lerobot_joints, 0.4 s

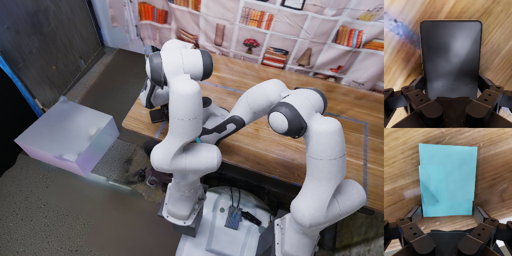R joints 40 37 21 -116 -24 149 52, 273 274 12, -1 0 -100, -33 -94 0, 85. L joints 19 23 14 -139 -14 159 55, 383 525 14, -4 -1 -100, -81 -58 4, 85. Camera -440 69 1249, 53 19 -83, 34 -94 0
{"right_j1.pos": 39.9, "right_j2.pos": 37.0, "right_j3.pos": 21.3, "right_j4.pos": -116.2, "right_j5.pos": -23.6, "right_j6.pos": 148.8, "right_j7.pos": 52.2, "right_grip.pos": 100, "left_j1.pos": 19.0, "left_j2.pos": 23.2, "left_j3.pos": 14.0, "left_j4.pos": -139.2, "left_j5.pos": -13.9, "left_j6.pos": 158.7, "left_j7.pos": 54.8, "left_grip.pos": 100}

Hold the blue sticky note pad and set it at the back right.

{"right_j1.pos": 40.4, "right_j2.pos": 36.8, "right_j3.pos": 20.9, "right_j4.pos": -116.3, "right_j5.pos": -24.3, "right_j6.pos": 149.0, "right_j7.pos": 53.5, "right_grip.pos": 100, "left_j1.pos": 19.0, "left_j2.pos": 22.9, "left_j3.pos": 13.5, "left_j4.pos": -139.9, "left_j5.pos": -15.0, "left_j6.pos": 160.5, "left_j7.pos": 56.6, "left_grip.pos": 100}
